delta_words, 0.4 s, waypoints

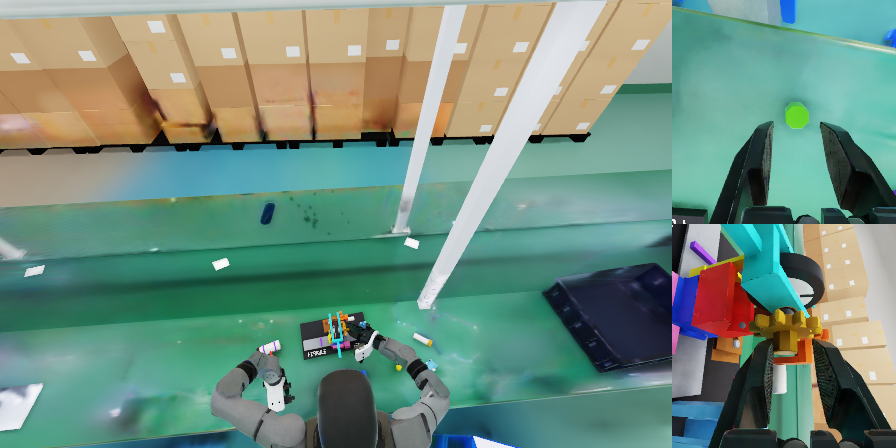R 37 1013 383, -84 19 51, -3 -95 31, 25. L -201 1087 178, 8 96 -28, -97 1 -24, 33. Camera 1129, -1 75 66, 100 1 0

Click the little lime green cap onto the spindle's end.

R open 1 L right 1 down 18 near 3 tipaway 0 open 1
